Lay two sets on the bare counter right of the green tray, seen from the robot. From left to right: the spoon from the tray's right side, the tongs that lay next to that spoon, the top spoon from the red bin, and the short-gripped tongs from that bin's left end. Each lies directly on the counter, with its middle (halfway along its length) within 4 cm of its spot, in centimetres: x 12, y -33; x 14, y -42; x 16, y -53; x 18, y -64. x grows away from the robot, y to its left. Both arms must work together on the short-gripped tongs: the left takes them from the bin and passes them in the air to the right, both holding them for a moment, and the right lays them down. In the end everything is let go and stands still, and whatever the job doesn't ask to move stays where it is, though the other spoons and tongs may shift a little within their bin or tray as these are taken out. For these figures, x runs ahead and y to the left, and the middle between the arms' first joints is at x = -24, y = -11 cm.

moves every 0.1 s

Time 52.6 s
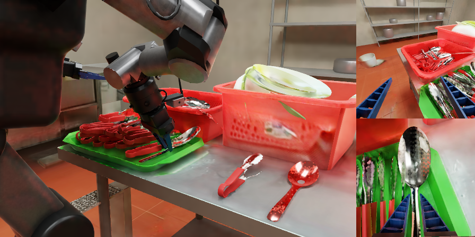C515 R492584473534589531561505421021e509504404 L430538541585525546547499412102e344524450

R500500500500500500480
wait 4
R500498500 L506502501498500501460
R500496500500500501490 L511504503497500502460
R500493500 L516503502497500503460e490497518
R500492501 L516503502497500503460e489496520
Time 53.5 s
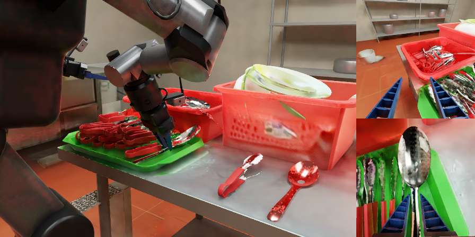C515 R492583473533589531561505421021e509504404 L434539543584530546549496413050e344524455

R500492502499499501490 L515504500497501503460
R500491501 L515503502497500502475
R501489501499500501490 L515503502497500502490
R501489501 L516502502497500502500e502502518
R501489501500500501490 L516503502497500502500e501501520
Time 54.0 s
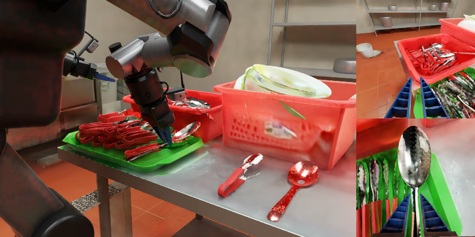C515 R491579473530591529561505421021e511501404 L441542544582537544550493414017e345525462

R501489501500499501490 L515503502497501503500
R504490496499499502490 L514504502497501503500
R506492491498498502490 L513503503498500502500
R508493489497498502490 L512503502497500502500
R507494490498498502490 L512503502497500502500e506502515
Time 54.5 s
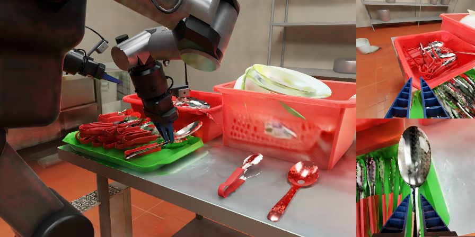C515 R493576468526593526563504422021e514498401 L447544545580543542550491414017e349528468

R507493490498498502490 L512503502497500502500e505501516
R506494489498497502490 L512504502497500502500
R505495494 L509503501
R508497494499499501490 L508502501499500501500
R509498492499498501490 L509504501497500502500
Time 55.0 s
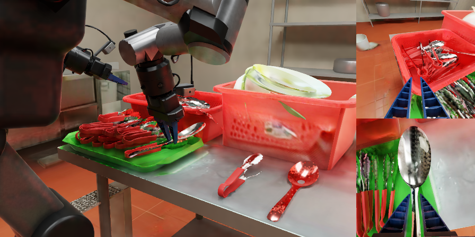C515 R496574463522595524566504425021e517495395 L452545546578547540551489415017e353529474

R512498491499497500490 L511503502497500502500
R510498490499497500490 L511503502498500502500
R511498490499497500490 L511503502498500502500e507500514
R511499490499497501490 L511503502497500502500e507499514
R511499490499498501490 L510503502497500502500
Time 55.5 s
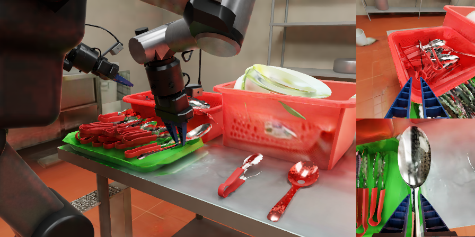C515 R501574458520595523570503428021e520491389 L457547547576552538552486416017e357529480

R512499491499498500490 L510503502497500502500
R512499492500497499490 L511503502498500502500
R513500493500497499490e501498485 L511503502498500502500
R513500492500497499490e501498485 L511503501497500502500
R514500493500498500490 L511503502497500502500
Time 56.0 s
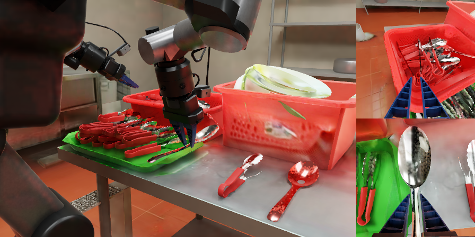C515 R507574454519595523574502432021e521488383 L461548548574556536553484417017e363530484

R514500492500497500490 L511503502498500502500
R514500493500497499490 L510503502498500502500
R509500495 L507502501
R509502495 L507502501498500501500
R511503494500498500490 L508504501497499501500
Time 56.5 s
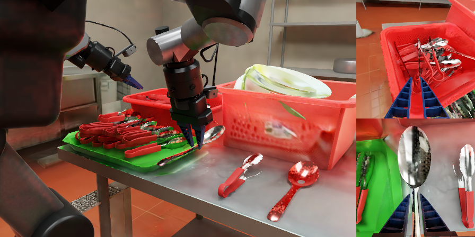C515 R512574451518595524577502436021e521486378 L465550549573560534554483417017e368530488

R514504491500497499490 L511503502497499502500
R514504492 L511504501497500502500e509497512
R513505492499498499490 L511502502498500502500e507496513
R513504492499498499490 L510503502498500502500
R512504493500498500490 L510503502498500502500
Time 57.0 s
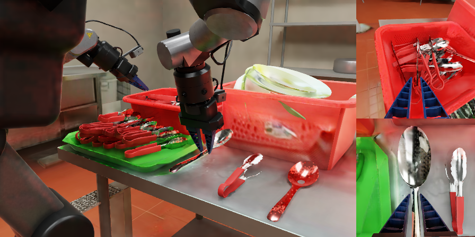C515 R518576447518595525580501439021e522484374 L470551550570564532555481419017e372529493

R509502495 L506502501
R506505496 L503501500
R503508498
R503509498499499499490
R503508500 Le496497505
